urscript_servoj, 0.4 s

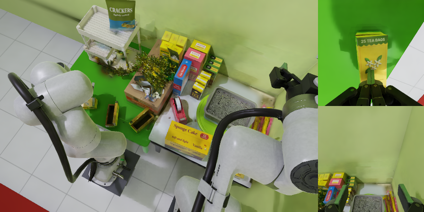R joints 0 -61 -4 -130 0 134 -2, 370 -290 741, 91 0 -42, 0 -100 0, 91. L joints 27 0 29 -158 0 157 121, 216 568 56, -1 -2 -100, -89 -45 2, 0. Camera -68 -78 1239, 35 17 -92, 43 -90 0
servoj([0.0086, -1.0712, -0.0765, -2.2676, -0.0041, 2.3357, -0.0307]) # right
rq_move(0) # right
servoj([0.4754, 0.0004, 0.4984, -2.7560, 0.0027, 2.7363, 2.1063]) # left
rq_move(254) # left

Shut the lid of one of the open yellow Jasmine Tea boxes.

servoj([0.4627, 0.0477, 0.4852, -2.7688, -0.0688, 2.8131, 2.1496]) # left
